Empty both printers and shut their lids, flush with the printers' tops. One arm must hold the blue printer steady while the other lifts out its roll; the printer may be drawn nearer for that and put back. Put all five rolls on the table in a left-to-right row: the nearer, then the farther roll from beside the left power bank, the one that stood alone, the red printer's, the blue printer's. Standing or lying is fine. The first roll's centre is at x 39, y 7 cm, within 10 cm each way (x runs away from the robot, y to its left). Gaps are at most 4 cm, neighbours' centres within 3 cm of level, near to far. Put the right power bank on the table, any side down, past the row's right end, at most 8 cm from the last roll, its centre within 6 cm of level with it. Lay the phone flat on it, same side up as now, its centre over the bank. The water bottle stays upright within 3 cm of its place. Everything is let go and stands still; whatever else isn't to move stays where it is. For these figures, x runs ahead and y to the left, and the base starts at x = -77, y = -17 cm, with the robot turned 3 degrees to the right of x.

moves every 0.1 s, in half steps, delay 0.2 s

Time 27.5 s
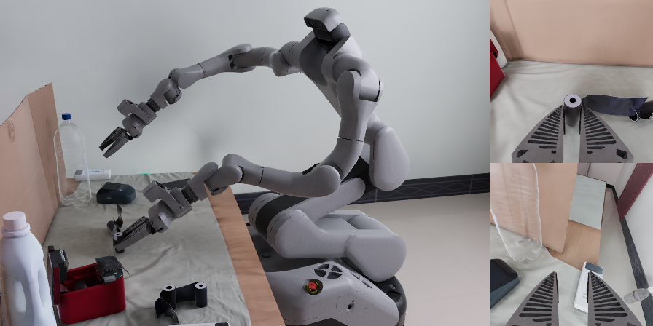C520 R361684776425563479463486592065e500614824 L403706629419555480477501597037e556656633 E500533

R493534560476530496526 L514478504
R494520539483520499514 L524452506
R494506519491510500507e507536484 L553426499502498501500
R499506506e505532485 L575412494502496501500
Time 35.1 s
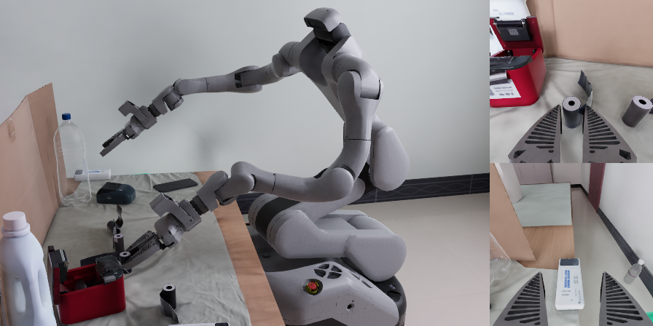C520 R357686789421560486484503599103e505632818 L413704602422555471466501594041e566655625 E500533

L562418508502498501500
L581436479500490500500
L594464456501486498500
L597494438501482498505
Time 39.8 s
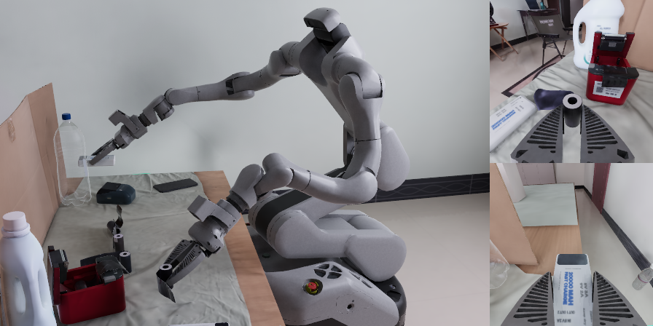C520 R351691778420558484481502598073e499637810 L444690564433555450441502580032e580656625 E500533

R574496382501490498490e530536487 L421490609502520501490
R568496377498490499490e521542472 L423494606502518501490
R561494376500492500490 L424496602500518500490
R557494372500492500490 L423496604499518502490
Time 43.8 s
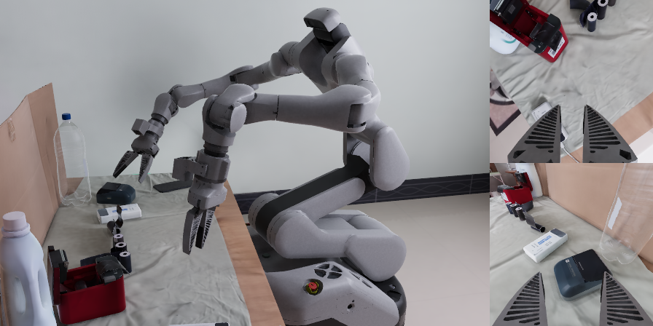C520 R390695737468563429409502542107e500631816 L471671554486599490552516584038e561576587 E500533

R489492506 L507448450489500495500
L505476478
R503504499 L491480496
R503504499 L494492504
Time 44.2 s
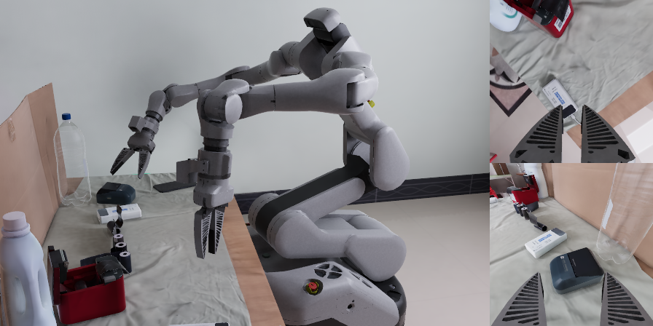C520 R389694739469562428408502540108e497631814 L475666545492598483553519583035e558569589 E500533

R503504499 L498498505
L498498505
L498498504
hold
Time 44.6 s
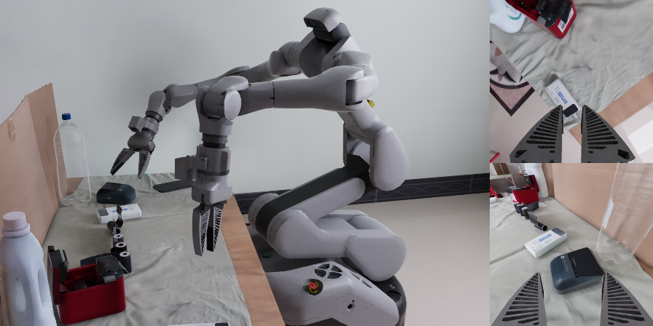C520 R389694739470562428408502540108e498631814 L474665545491598483553519582035e557568589 E500533

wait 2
B501506494
B501510488
B501514484
B500517481
B500518481
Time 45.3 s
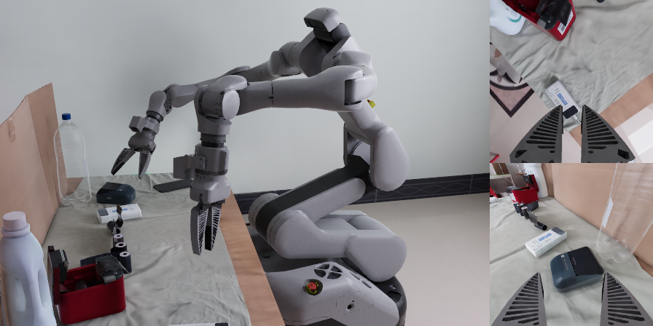C520 R390694741469562428409502541108e499631813 L472665545491598484554518582035e556568588 E500533

B499518481
B498518480
B498518480
B497519480
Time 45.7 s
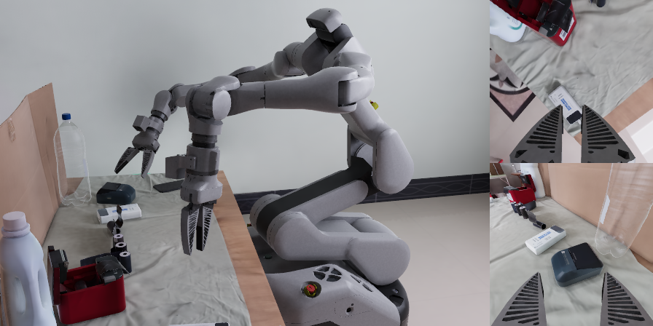C520 R392694744466562429411502545108e505631812 L466665545490598484558518579035e552568584 E500533

B497519480
B497519481
B497519481
B497519481
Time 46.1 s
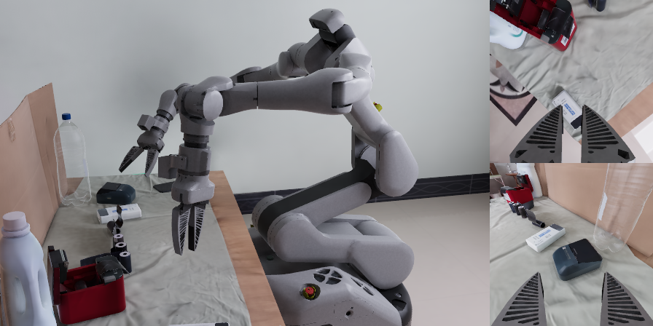C520 R396694747463562431413502549108e511631810 L462665545490598485561518577035e548568581 E500533

B497519480
B497518480
B497518480
B497518480
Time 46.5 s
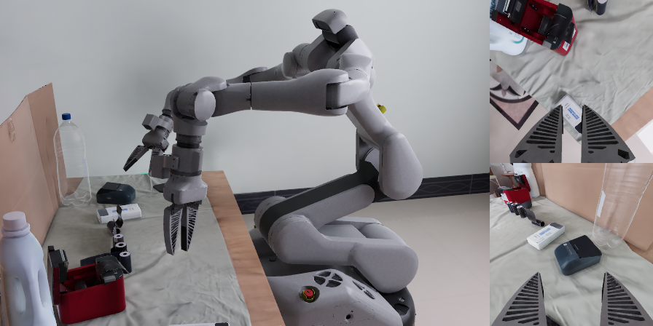C520 R399694749460562432415502552108e517631808 L457665545489598485564518574035e545568577 E500533

B497518480
B497519481
B497519481
B497519481
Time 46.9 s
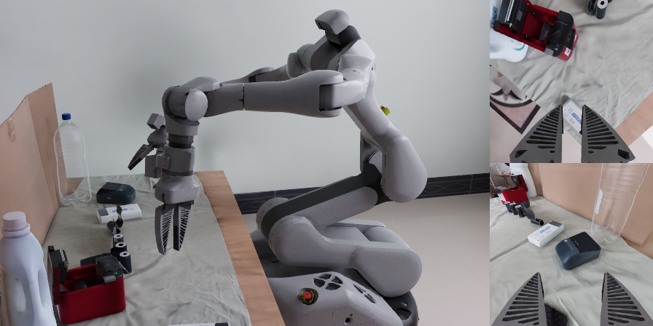C520 R402694752458562434416502555108e522631806 L453665546488598486567518572035e542568575 E500533

B497519480
B497518480
B497518480
B497518480
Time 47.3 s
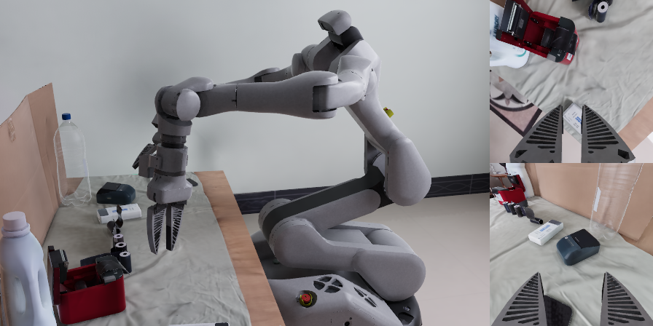C520 R406694754455562436419502559108e528631803 L448665546488598486570518569035e538568571 E500533

B497518480
B498519480
B498519481
B498519481
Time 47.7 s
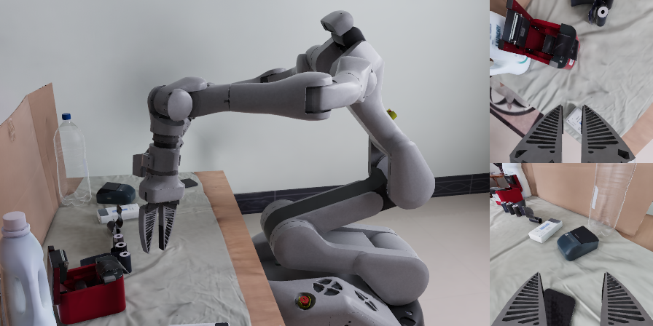C520 R410694756452562438421502562108e534631801 L443665547487598487573518566035e535568569 E500533

B498519481
B499518481
B499518480
B499518480
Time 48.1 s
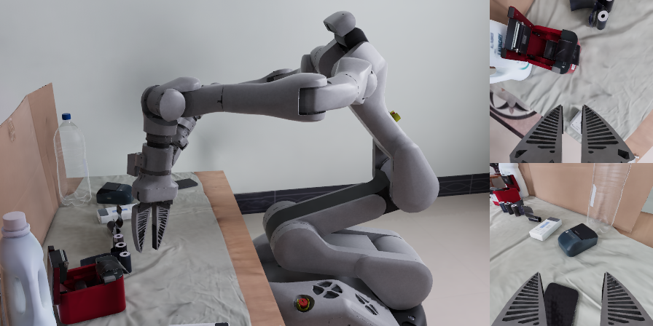C520 R414694758450562440424502565108e540631798 L439665548487598487575518564035e531568566 E500533

B500519480
B500519480
B501519480
B501519481
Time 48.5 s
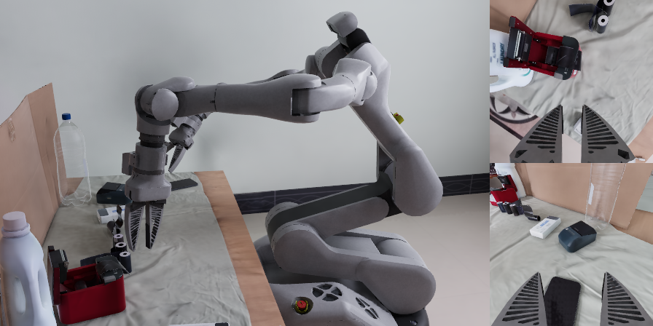C520 R418694760448562441426502567108e544631796 L435665549486598488577518561035e528568564 E500533

B501519481
B500519481
B500519480
B500519480
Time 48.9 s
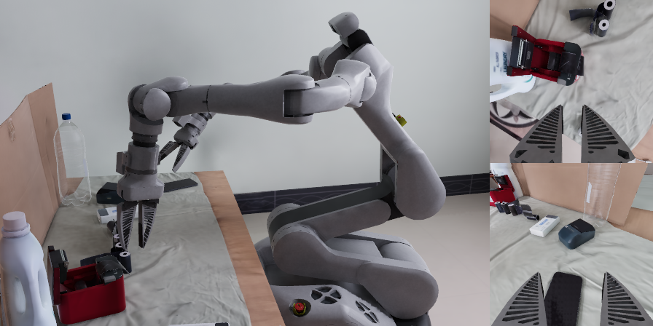C520 R421694762446562443429502570108e550631792 L431665550486598488580518558035e524568561 E500533

B501519480
B501519480
B501519480
B500519480
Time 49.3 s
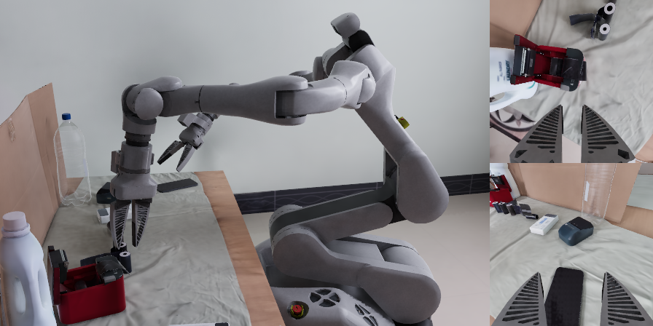C520 R425694764443562446432502573108e555631789 L426665552485598489582518555035e520568559 E500533

B500519481
B500519481
B500519481
B501519481
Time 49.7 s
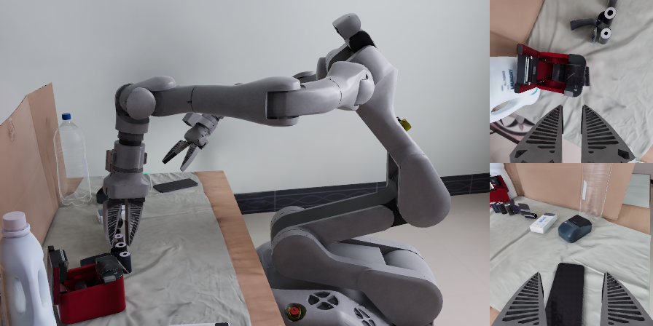C520 R430694765441562448435502576108e560631785 L422665554485598489584518551035e515568557 E500533

B501519480
B501519480
B500519480
B500519480
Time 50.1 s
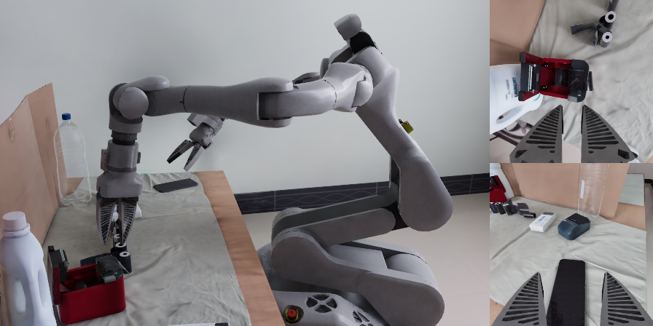C520 R434694767439562451438502578108e565631781 L417665555484598490586518547035e511568555 E500533

B500519480
B500520481
B500520481
B500520481
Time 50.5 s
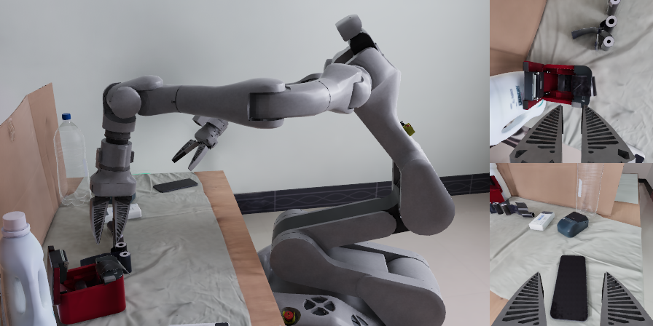C520 R438694768437562453441502581108e570631777 L413665557484598491588518544035e507568553 E500533

B500519480
B500519480
B500515486
B501511492
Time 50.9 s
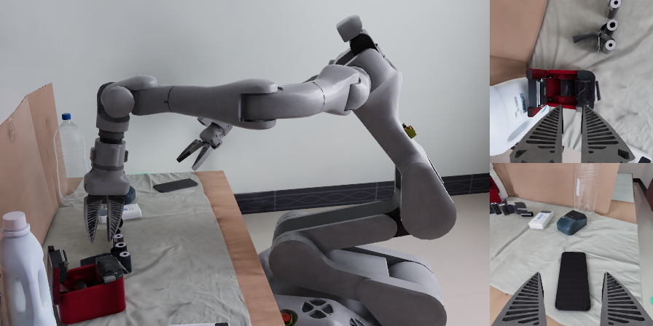C520 R442694769436562455444502583108e573631773 L409665559484598491589518541035e503568552 E500533

B501507496
hold
hold
hold
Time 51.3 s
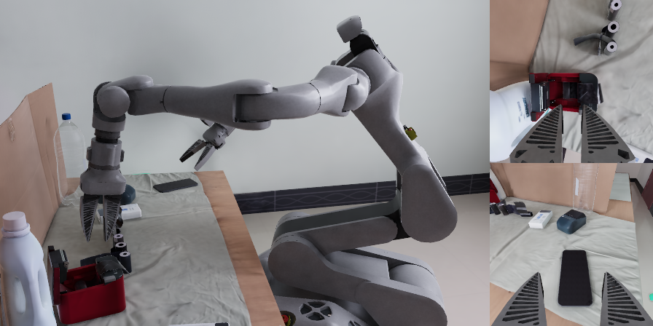C520 R443694768435562456445502584108e574632771 L408665559484598491590518540035e501568551 E500533

hold
R482518491 L492520499500500502500
R465536482 L483540497
R438546470 L475574494498500502500
R419552465 L466596493499500504500
R432536469499502504494 L475604494e470534529
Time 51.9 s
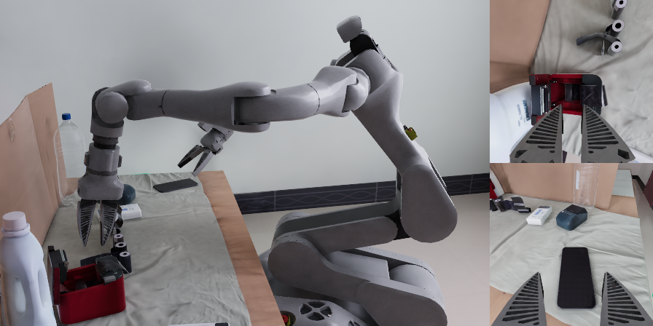C520 R439703766436564456445502584108e569635767 L404672559481598491589521540035e499571552 E500533

R452520478499502506494 L485600494e471532533
R478518491 L481576495
R491514495 L489574496
R494506501500500502460 L493562497
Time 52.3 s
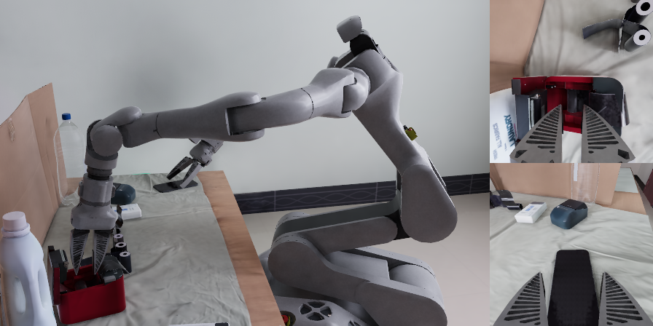C520 R430711761435562457446502584103e560640762 L399690557480598491589522540035e494577557 E500533

R496502501500500500460 L496552499
R500502498500498500460 L498528500500500500466
R502502498500500500460 L502512502500500500466
R502502500500500500460 L500504502500500500476
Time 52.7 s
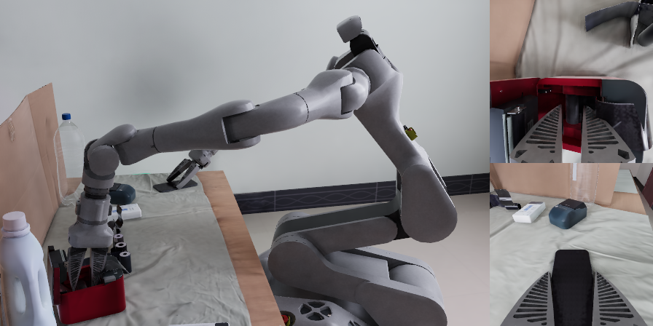C520 R429711761434562457446502584075e559641761 L397699557480598491589522540025e492582561 E500533

R502502500500500500460 L502504502500500500476
R502502502 L502504502500500498476
R502502502 L502504502
L502504502
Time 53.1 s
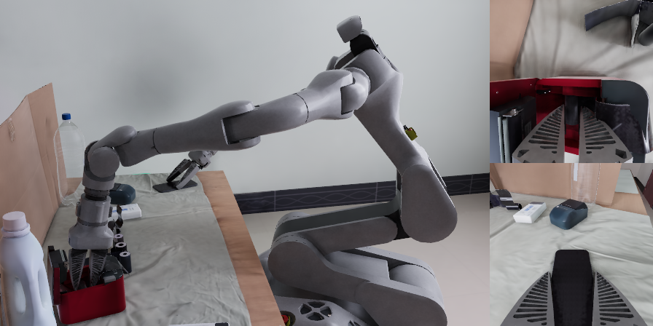C520 R429711761434562457446502584075e559641760 L397699557480598491589522540025e492582561 E500533

hold
hold
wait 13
R500476502 L507478503
R500452502 L511452504
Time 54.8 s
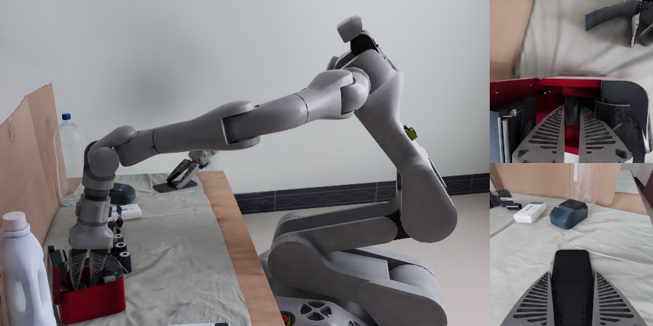C520 R429711761434562457446502584075e560640761 L397699557480598491589522540025e492581561 E500533

R482418479 L515408504
R468402453500504502490 L515378504
R452428417500506502490 L508386537
R442464394502506500490 L506408570499502504490
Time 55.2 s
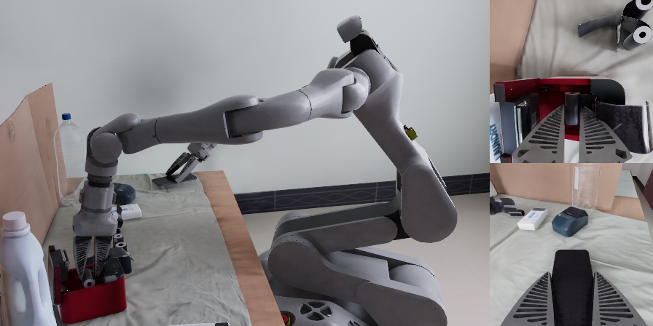C520 R426697755434563459448501585075e560639762 L402683560482598491590520539025e494575558 E500533

R433478375500506500490 L499458604499506504490
R428476370498506502490 L491494619499508504490
R428478370498506502490 L493516631498508502490
R428482372500506502490 L496522634498508500490e461500569
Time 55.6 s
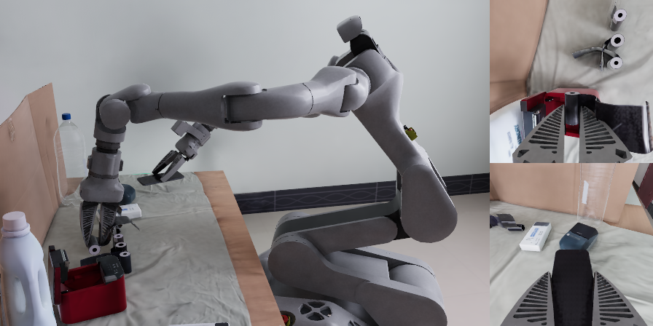C520 R415695735433564463452501588075e554642757 L402675577479597491590523536025e494570560 E500533

R426484374500506502490 L496522636500508500490e462500577
R426482372501506504490e428518407 L489514632498508502490
R424486375501506504490e430512398 L491516631498508502490
R429490368498504500490 L496522634500508502490
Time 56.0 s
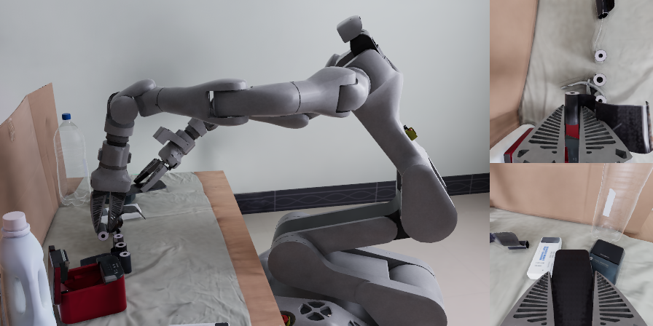C520 R401694712430564468457499590075e541646743 L400679604478597492592524531025e487572574 E500533

R439506389498504500490 L496522633500508502490
R447518414498504502490 L498524632498508500490
R467530451 L497550618498508500490
R484528478 L497574604498506502490
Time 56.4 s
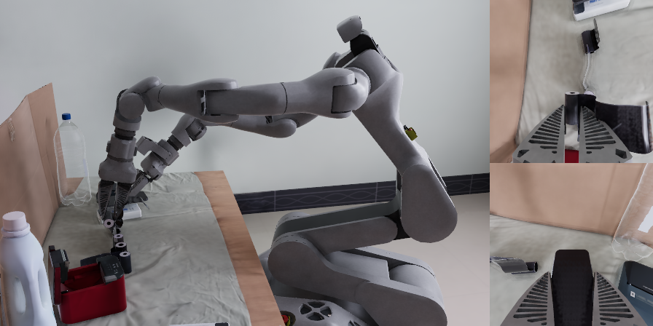C520 R390699691430565470461499592074e531646727 L399684630476597493593525526025e483577592 E500533

R491514497 L500596559
R497502496 L502606524
R497498496500500502523 L500584500
R498498498500500502523 L502558498
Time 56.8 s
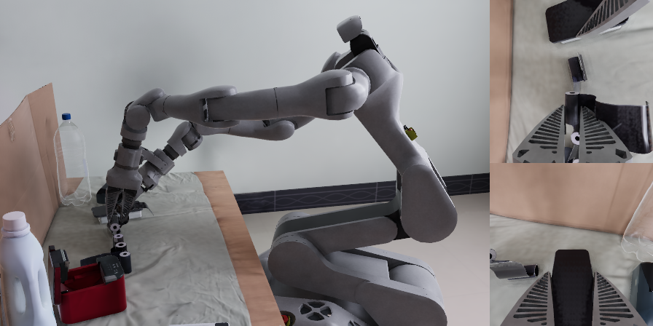C520 R389702689429564470461500592074e530646723 L399701644475597494594526523025e482585607 E500533

R498498498500500502521 L498524498
R498496498 L498506498
R511478504 L496500499500500500514
R522458511 L496500499500500500513
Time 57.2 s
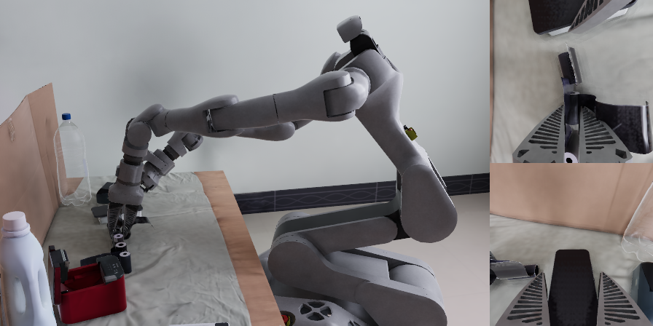C520 R389702689429564470461499592095e531647723 L399708644476597493594525523025e483591610 E500533

R549434524 L496500499500502500512
R568418529 L498498498
R583430533 L504474497
R590444532 L510450500
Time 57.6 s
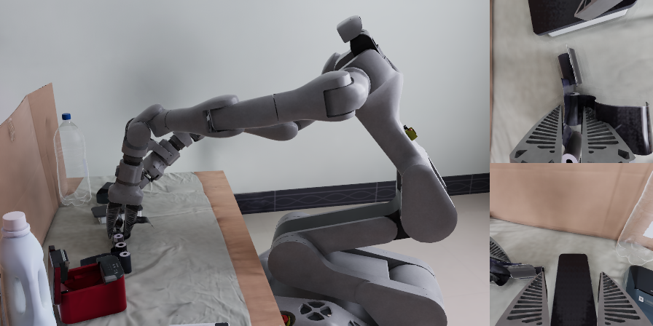C520 R398687693428563470461499592095e536649729 L400707644476597494594525522036e482589608 E500533

R575468524 L509410490498498502500
R556484517 L507382481499496504500
R530494509 L476394443499494508493
R511500504 L449418411498492511493
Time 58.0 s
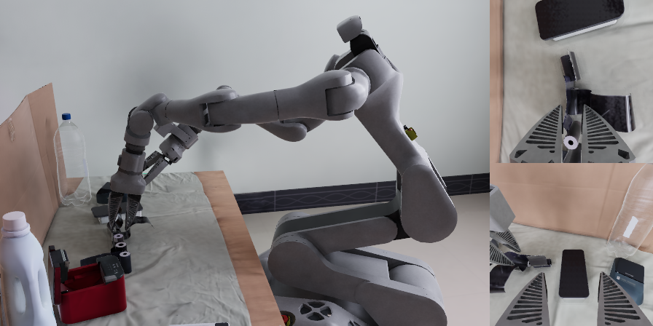C520 R411680697428563471461499592095e542651733 L401691641474596493593527523034e482582601 E500533

Re499492518 L433446392496490511489
Re498490523 L423458391496492513493
R497496507 L422468387498490512490
R498496502 L422468385498490512494
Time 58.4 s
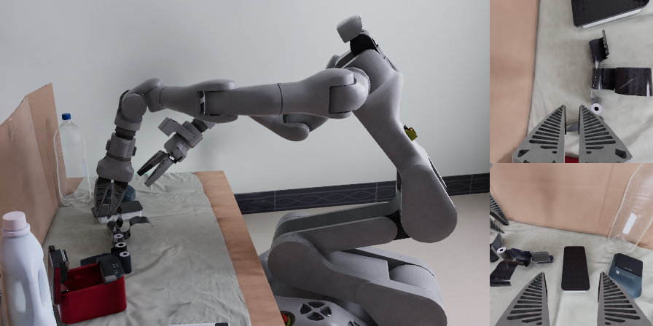C520 R412680697429564471461499592095e544651735 L388681621467594489590535527019e482576593 E500533

L421468383496490513492
L422468385496490513495
Re498486525 L430470386496490511500
Re499486529 L436474385496492511500
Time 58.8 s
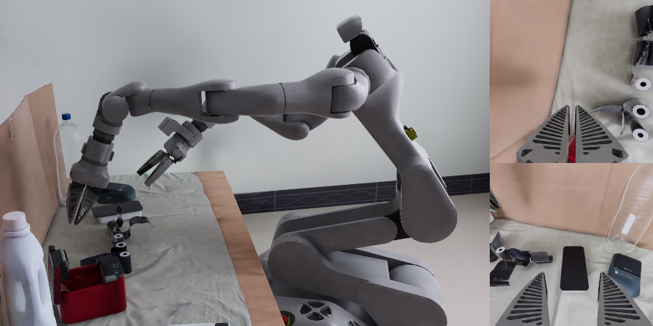C520 R412680697429564470461499592095e544651737 L373675599460590484584543532007e482575588 E500533

R497500509 L459484389497496507494
R501502496 L481492388499498504494
R501502496 L500500392
Re498486525 L510502401
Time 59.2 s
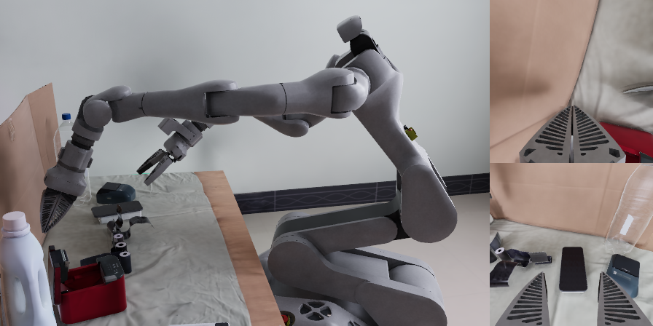C520 R412680698428563471461499592095e544649740 L366673577457588481582547534000e484575583 E500533

Re499484529 L517502418
R496496511 L519498430
L529496455
R504502497 L540494475
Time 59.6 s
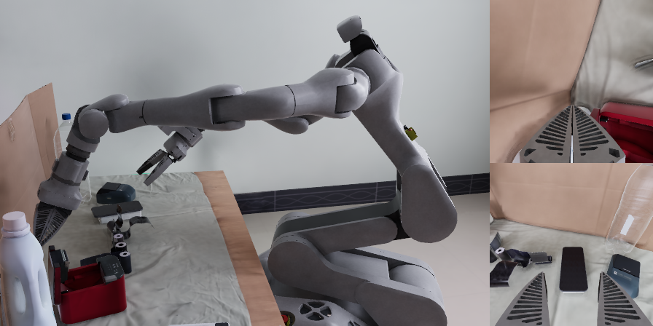C520 R412680698428563471461499592095e544648742 L370674563457588481582547534000e488575570 E500533

R502502498e500486522 L552496497
Re498484525 L559496514
R496496511 L567504523501498496500
L571510526503498493500
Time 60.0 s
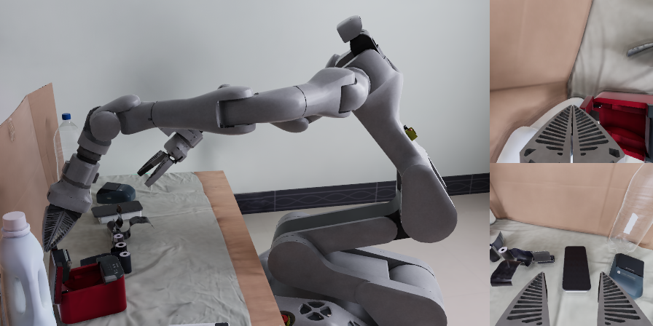C520 R412680698428563471461499592095e544647744 L380673563456588481581548533000e493574560 E500533

R502502498 L567522525508498487500e514508477
L563530522511498480500e505508491
Re498484523 L553542513508500478500
Re498482525 L540544511508500478500
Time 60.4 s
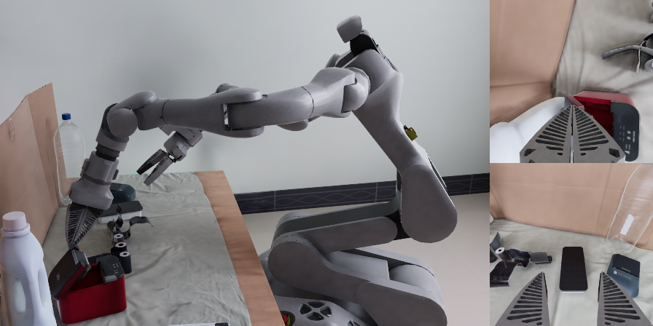C520 R412680697429564471461499592095e544646745 L392676568464592484585539536000e495574556 E500533

R496496511 L524538512508500485500
L513532508505500491500
R502504498 L509524507
R502504498 L505518505
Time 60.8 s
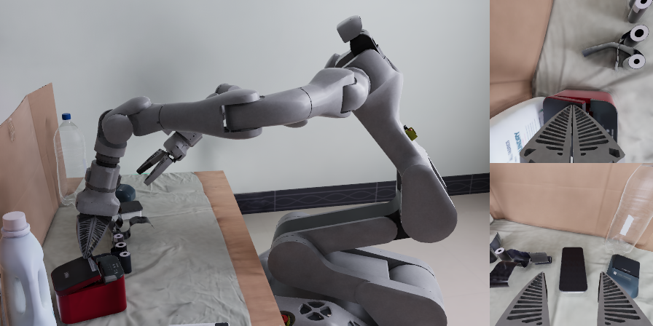C520 R412680698428563471461499592095e544644748 L397684569474596488588529538000e494575558 E500533

Re499486516 L503514504
Re497486517 L501514504
R495494509 L501508504
L503506504
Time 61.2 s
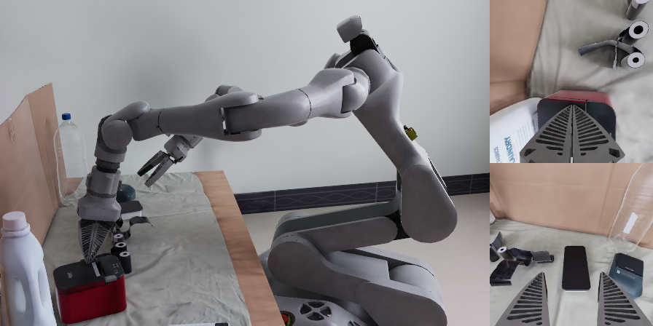C520 R412680698428563471461499592095e544644749 L398686569475596488588528538000e494576558 E500533

L503504504
L501504504
L503504504
L503504504
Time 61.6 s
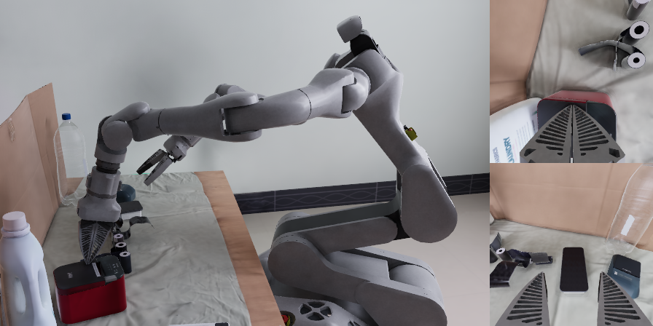C520 R412680697429564471461499592095e544643750 L398686569475596488588528538000e494577558 E500533

L503504504
L503504504
L502504502
L503504504
L503504504
L503504504
L503504504
L505486505
L509466507
L526432510
